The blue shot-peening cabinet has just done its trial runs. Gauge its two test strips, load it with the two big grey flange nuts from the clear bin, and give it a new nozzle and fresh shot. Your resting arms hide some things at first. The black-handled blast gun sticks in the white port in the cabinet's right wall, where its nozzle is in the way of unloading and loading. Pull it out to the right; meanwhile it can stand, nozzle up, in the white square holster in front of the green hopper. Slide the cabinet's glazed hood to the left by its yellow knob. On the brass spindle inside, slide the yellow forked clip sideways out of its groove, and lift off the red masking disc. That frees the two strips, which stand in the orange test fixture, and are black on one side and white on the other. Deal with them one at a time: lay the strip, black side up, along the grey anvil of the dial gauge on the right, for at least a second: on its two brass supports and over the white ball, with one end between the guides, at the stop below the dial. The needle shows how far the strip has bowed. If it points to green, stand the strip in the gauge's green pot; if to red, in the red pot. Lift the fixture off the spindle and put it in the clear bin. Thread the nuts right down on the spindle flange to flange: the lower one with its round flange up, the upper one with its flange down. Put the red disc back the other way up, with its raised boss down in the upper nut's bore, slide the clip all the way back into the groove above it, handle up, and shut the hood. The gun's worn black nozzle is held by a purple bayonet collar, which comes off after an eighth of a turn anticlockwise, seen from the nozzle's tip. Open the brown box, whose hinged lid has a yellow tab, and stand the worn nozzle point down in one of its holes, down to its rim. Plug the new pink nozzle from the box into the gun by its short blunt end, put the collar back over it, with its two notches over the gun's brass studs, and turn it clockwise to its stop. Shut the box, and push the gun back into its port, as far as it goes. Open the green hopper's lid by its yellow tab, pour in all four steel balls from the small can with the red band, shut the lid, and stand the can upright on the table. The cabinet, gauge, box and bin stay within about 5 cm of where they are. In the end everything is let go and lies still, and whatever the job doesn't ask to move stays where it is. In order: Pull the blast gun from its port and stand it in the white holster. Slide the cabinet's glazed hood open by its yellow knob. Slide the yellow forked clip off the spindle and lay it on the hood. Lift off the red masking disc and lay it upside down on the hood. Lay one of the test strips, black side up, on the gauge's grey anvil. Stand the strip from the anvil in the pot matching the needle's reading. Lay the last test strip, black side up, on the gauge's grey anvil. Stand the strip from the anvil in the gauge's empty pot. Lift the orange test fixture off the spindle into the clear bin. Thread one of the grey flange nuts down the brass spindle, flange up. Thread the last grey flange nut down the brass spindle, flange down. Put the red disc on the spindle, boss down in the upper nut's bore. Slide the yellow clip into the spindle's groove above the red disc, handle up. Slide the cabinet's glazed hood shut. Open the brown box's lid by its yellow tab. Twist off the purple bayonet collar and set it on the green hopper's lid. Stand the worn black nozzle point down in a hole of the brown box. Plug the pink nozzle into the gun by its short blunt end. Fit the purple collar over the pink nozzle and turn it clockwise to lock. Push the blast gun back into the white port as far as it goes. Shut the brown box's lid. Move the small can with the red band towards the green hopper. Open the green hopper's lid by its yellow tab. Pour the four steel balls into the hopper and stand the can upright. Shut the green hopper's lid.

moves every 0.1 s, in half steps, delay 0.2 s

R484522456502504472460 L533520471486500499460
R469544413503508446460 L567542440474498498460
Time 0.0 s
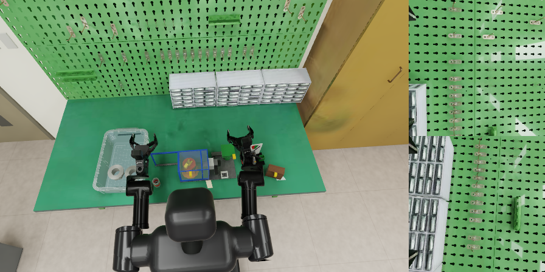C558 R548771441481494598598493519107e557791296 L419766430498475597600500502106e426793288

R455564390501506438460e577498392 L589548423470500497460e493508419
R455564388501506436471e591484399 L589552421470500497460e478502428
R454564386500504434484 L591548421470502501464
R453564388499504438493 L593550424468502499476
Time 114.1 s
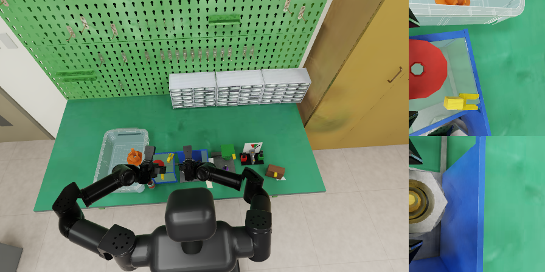C558 R478831408492582556599502511090e558764342 L433809395509582556599500484096e371733309

L501512510
L503512508
L501512508
L501506506500502500466
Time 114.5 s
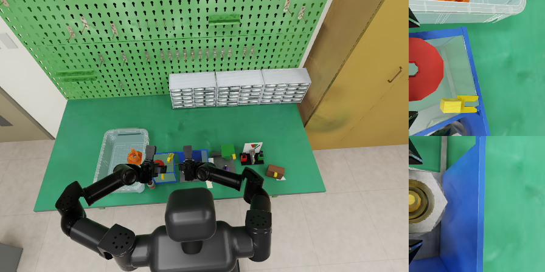C558 R478831408492582556599502511090e558764342 L433812397509583556599500484096e372734311

L500502502500502500466
L500500500500500500475
L500498502500500500485
L500498502500500500485
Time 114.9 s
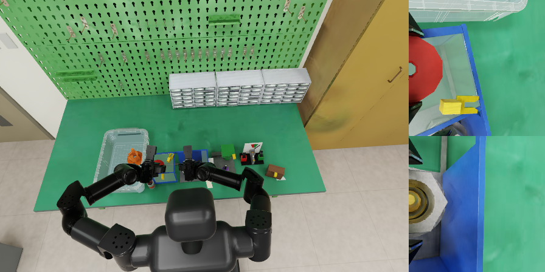C558 R478831408492582556599502511090e558764342 L433813397509583555599500484078e372735311

L500498502502500500485
hold
hold
hold
hold
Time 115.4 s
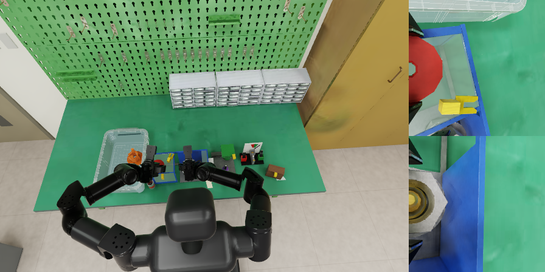C558 R478831408492582556599502511090e558764342 L433813398509582556599500484078e372735311

R500480500
R500462500
R498418504
R497386506
R530388503510494503500
R565408493518488504500
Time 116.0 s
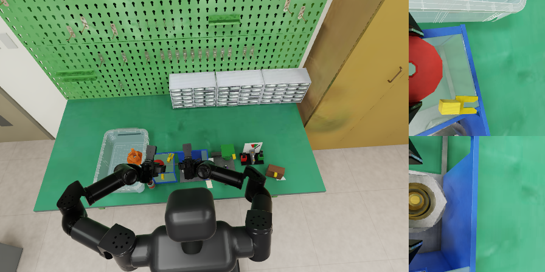C558 R478818406493583555599501511090e563761342 L433813398509582556599500484078e372735311

R602438483524484502500 L500466500
R612448477526480504500 L500432500
R625466471522486502500 L537430517502494500490
R627472473522490500500 L574452526502488500490
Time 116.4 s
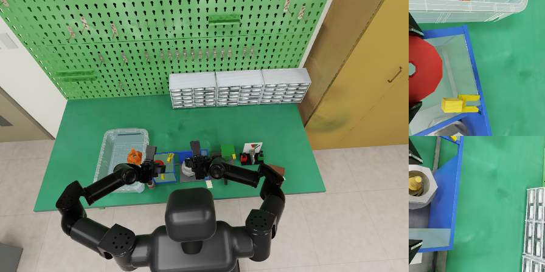C558 R494803403482573566597502524090e583755337 L433807396509583555599500484078e373734313

R627490471516500499460 L608480525502490498490
R629504471510508499460e590466405 L610494529502486498490
R625522469504514498460e572470410 L614504526500486498490
R627534469500522500460 L614506526500486500490
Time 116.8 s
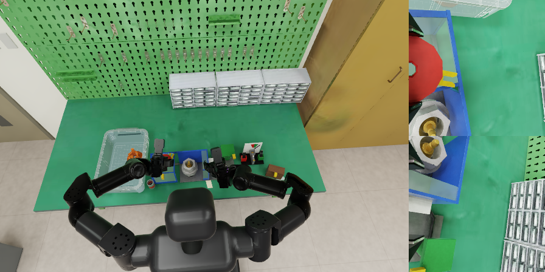C558 R519799398479564574596500527060e605747322 L450801402502582557600501495078e382736323

R623540466500522500460 L612510526500484500490
R623538468500522498465 L612512524498484498490
R621542466498522498481 L571530514498492500490
R621540466498522498500 L530544507
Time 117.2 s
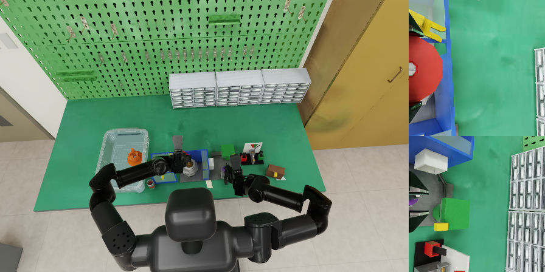C558 R543805392491562578599500512005e616739307 L473803407496582557600500507078e397742335

R623540466498524496500 L500554500
R625540467500524496500 L500554498
R623540466500522498500 L500534498
R625542467498522498500 L500514498
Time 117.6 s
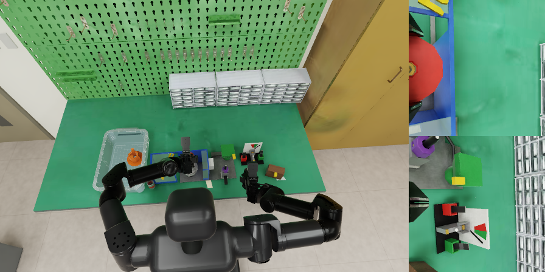C558 R567812387503561579600500495000e621731298 L477812408496582557600500507078e405746338

R625538469498522498500
R623538466498522498500 Le501488506
R619548472498522498500 Le501488506
R612560479500520498500
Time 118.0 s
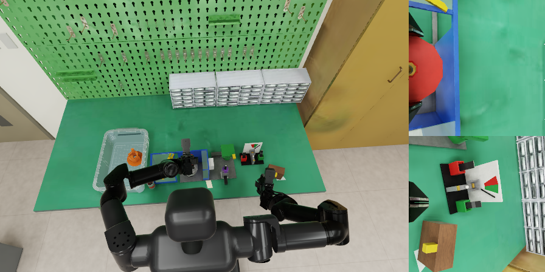C558 R592819381515561578598501480000e622727294 L477814408495582556600500507078e405747337

R570588502500512498500
R532614521
R504574518
R501524506
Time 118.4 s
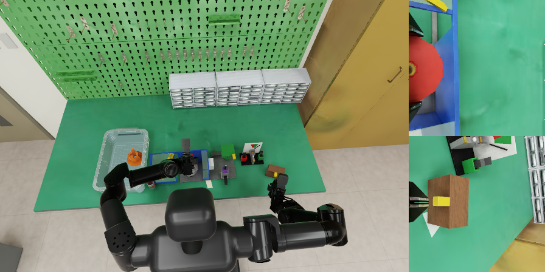C558 R607836381523561576596500472000e621732294 L477814408495582557600501507078e406746338

hold
hold
hold
L500504498
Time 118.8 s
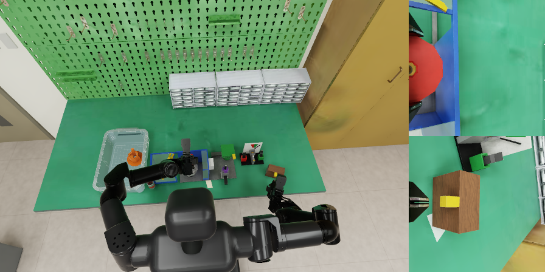C558 R608839381523561576596499471000e620738296 L477814408495582557600501507078e406746338

L502510496500498498490
L500514496
L500518496
L498518498
L498516500
L498522500
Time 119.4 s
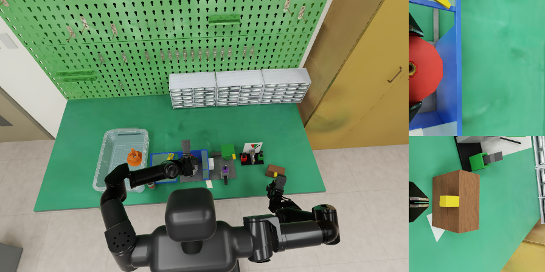C558 R608839381523561576596500471000e620738296 L477816408496582557600500508078e406747338

L498528500
L498532498
L500528498
L498522500
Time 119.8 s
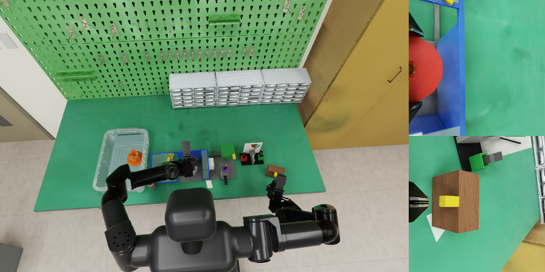C558 R608839381523561576596500471000e620738296 L477820408496582557600500508078e407748337

L498514500
L498512500
L498514500
L498518498
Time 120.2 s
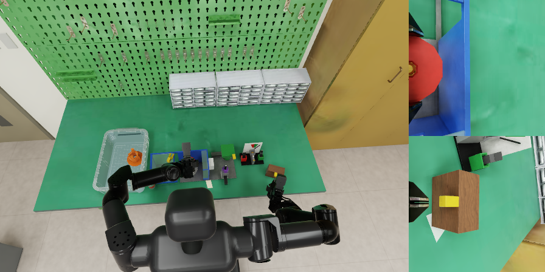C558 R608839381523561576596500471000e620738296 L477823408496582557600500508078e408750337

L498518498
L498512500500500502519
L498506500500500502519
L498502500500500500515
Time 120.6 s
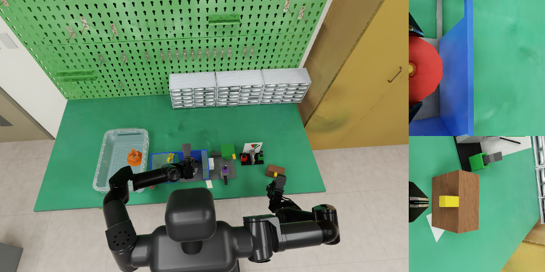C558 R608839381523561576596500471000e620738296 L477826408496582557600500508080e408751337

L498502500500500500505
L496502500
hold
hold
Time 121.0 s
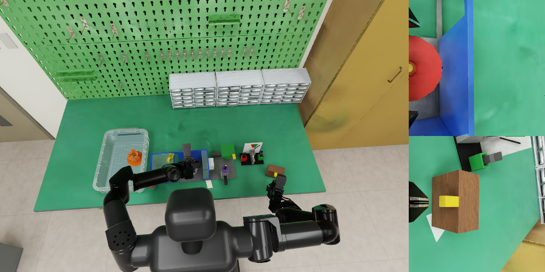C558 R608839381523561576596500471000e620738296 L477826408496582557600500508096e408751337

hold
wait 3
L502450500
L502400500
L492370505506504499500
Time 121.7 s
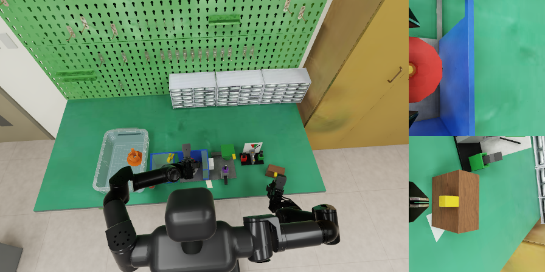C558 R608839381523561576596500471000e620738296 L476824406495583555600501508096e406749337

L476374498510508499500
L435416480518520498500
L406450468526532496500
L382476454526534498500
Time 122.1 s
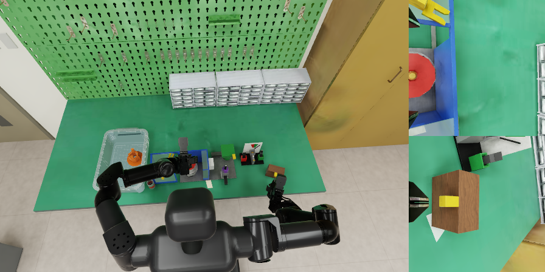C558 R608839381523561576596500471000e620738296 L472801406502578562600499499096e394740331

L386478450526536498500
L408512470520528498460
L431546490516518499460
L464544493506508501460
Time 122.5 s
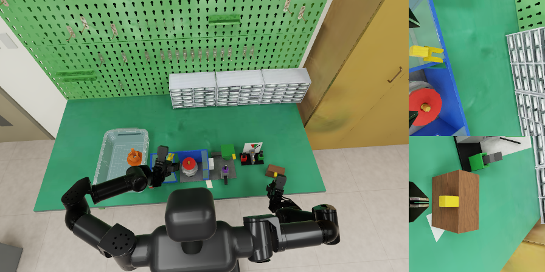C558 R608839381523561576596500471000e620738296 L450797399521564574596500473087e374735313

L483524492498500500473
L500500502500500500485
L498500502500500500493
hold
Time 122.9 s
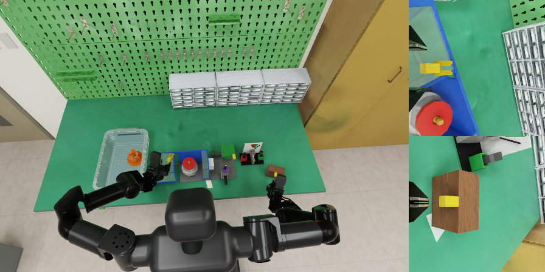C558 R608839381523561576596500471000e620738296 L446803398524562575595500470042e370735307

hold
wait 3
L505510516
L510520527
L512522525
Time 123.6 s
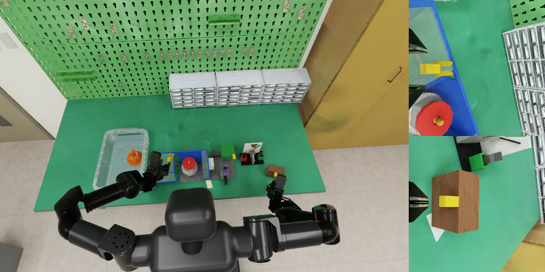C558 R608839381523561576596500471000e620738296 L446803399524562575595500470040e370735308

L509520517
L507516515
L507516511
L507514509
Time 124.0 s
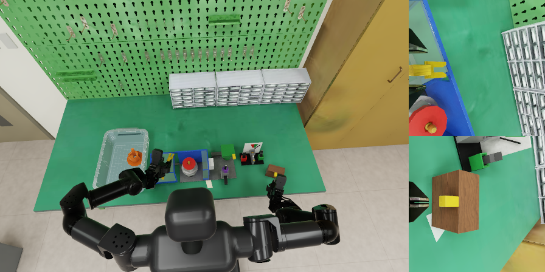C558 R608839381523561576596500471000e620738296 L447807404524562575595500470040e373737311

L507514509
L507512509
L505512508
L504510504
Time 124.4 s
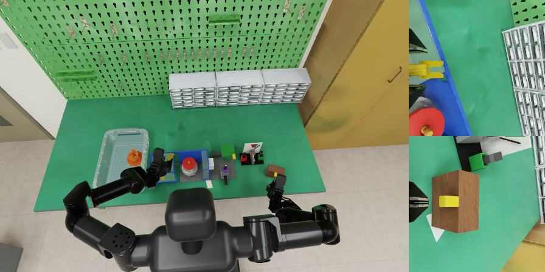C558 R608839381523561576596500471000e620738296 L448809406524562575595500470040e374738313

L502506500498500500460
L504504496498500500460
L504502498500500500473
L504502498500500500485
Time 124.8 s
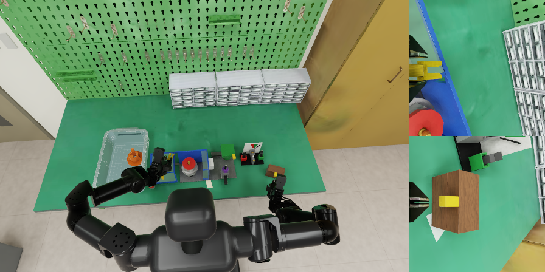C558 R608839381523561576596500471000e620738296 L448810407523562575595500470016e375739314

L502502498500500500485
L502502498500500500485
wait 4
L517468487
L532432477500496500490
L563440465502490498490
L586472453504488498490
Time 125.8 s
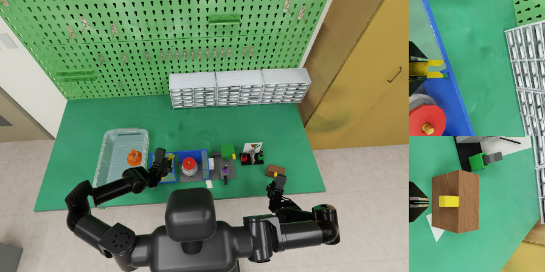C558 R608839381523561576596500471000e620738296 L451805404521563574596500472016e376739315

L604502437500490498490
L602508434498488498490
L574548454498492498490
L546586476
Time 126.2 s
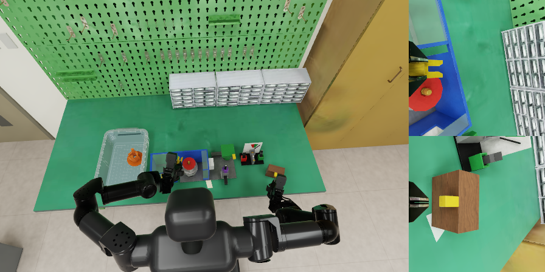C558 R608839381523561576596500471000e620738296 L469802393512562578599501483016e382744320

L509582491
L500552496
L496520504
L498506502
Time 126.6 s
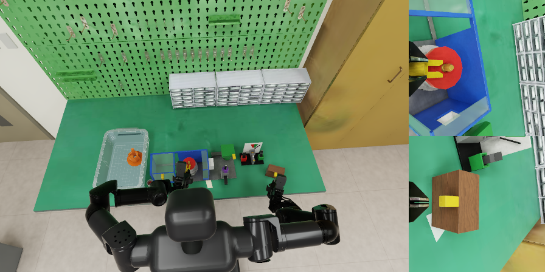C558 R608839381523561576596500471000e620738296 L475815390513562577599500483016e389752323

L500498504
L500498504
L497498506
L498498504
L498498504
hold
L500504504500498500490
L502510504500496502490
L503508510
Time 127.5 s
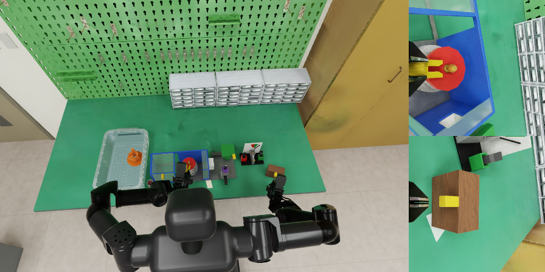C558 R608839381523561576596500471000e620738296 L474816391512562577599500484016e390753323

L504504518
L504500524
L504500524
L503500516
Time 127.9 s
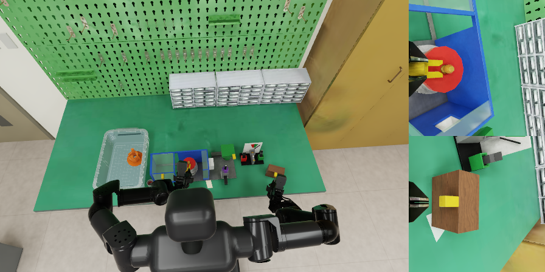C558 R608839381523561576596500471000e620738296 L475818394511562577599501485016e392754324

L501500512
L503500514
L503500514
L503500514
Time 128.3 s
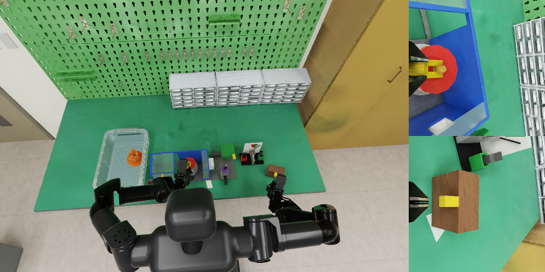C558 R608839381523561576596500471000e620738296 L476817397511562577599501485016e393754326

L503500514
L501500514
L499500508
hold
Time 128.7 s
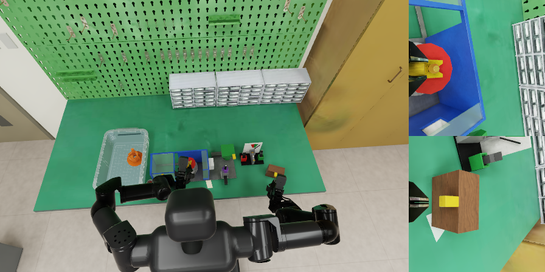C558 R608839381523561576596500471000e620738296 L476817399511562577599501485016e394753327

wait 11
L500500504500500500523
L500500504500500500523
L500500502500500500519
L502498500500500500505
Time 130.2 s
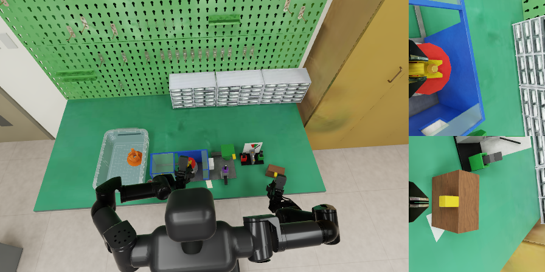C558 R608839381523561576596500471000e620738296 L476818400511562577599501485033e394753327

hold
hold
hold
L491472461
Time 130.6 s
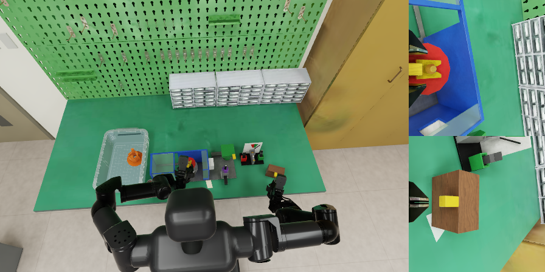C558 R608839381523561576596500471000e620738296 L476817400511562577599501485037e392753326

L484442424
L455444418500494498492
L428462426500488498492
L407476432498482500495
L403482432498482498500
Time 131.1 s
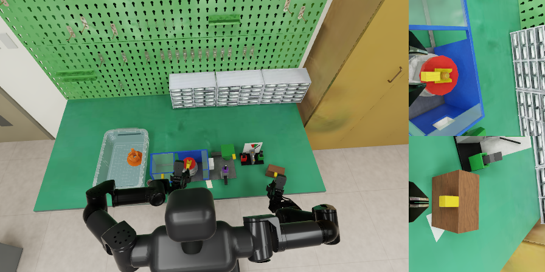C558 R608839381523561576596500471000e620738296 L467807386507561579600501491031e383749318

L401482435500482498500
L399486433498480500500
L426532470498486500500
L453576506498492500500
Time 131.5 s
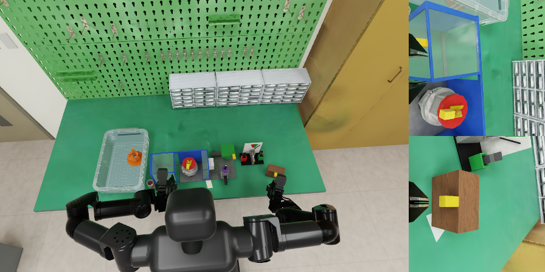C558 R608839381523561576596500471000e620738296 L446802374496561579600500504030e373745305

L473562508
L490524499
hold
hold
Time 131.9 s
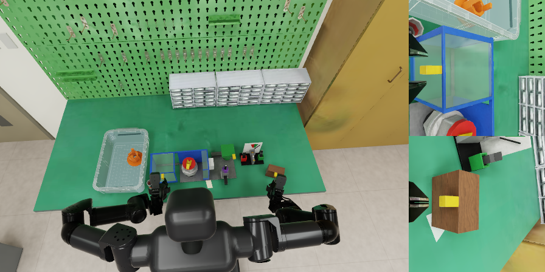C558 R608839381523561576596500471000e620738296 L440811374493562578600500508030e371745301

L500522520
L500542544502500500500
L496538542
L495528532
L531514519
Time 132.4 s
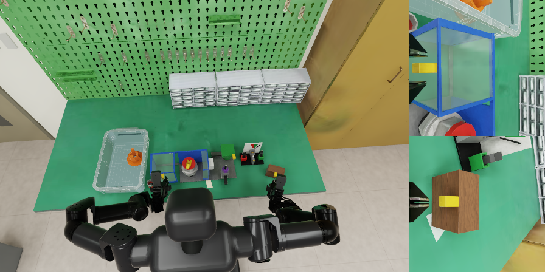C558 R608839381523561576596500471000e620738296 L441817381494561579600500508030e373748304

L563506511
L586500507
L584500505
L584500505
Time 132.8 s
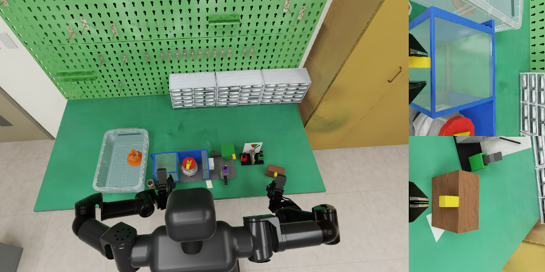C558 R608839381523561576596500471000e620738296 L450819384493561579600501509030e380753311

L584502505
L584502505
L582502505
L582500505
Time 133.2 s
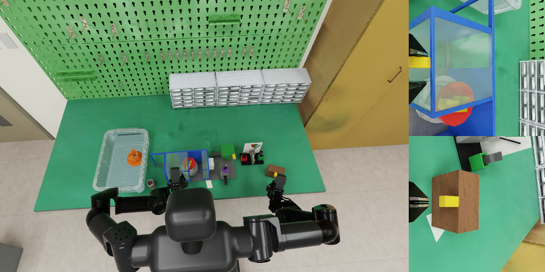C558 R608839381523561576596500471000e620738296 L467819385493561579600501508030e392759320

L582500505
L560500503e549526512
L538502501e530520503
L514504501
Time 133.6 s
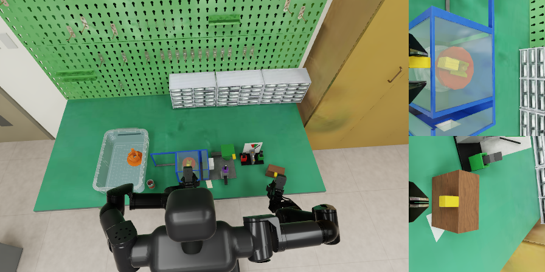C558 R608839381523561576596500471000e620738296 L482818386494561579600500507030e403764325

L508502499
L508500499
L508500499
L508500499
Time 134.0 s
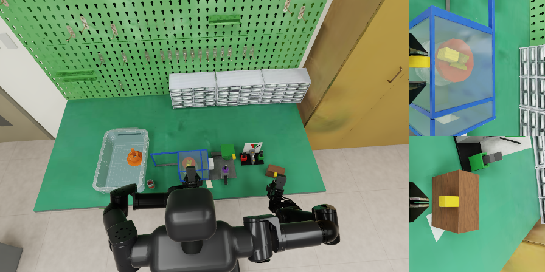C558 R608839381523561576596500471000e619738296 L483819387492561579600501509032e403765325

L508500499
L508500497
L508500497
L508500499
L508500499
L508500497
L508500497
L508500499
R501508510 L499474464
R504516520 L492448429498504498500
R506518527 L505444414502534498500
R506518529 L519450417506558499500
R506516525 L519454419506566501500
R506514523 L521454421508570501500
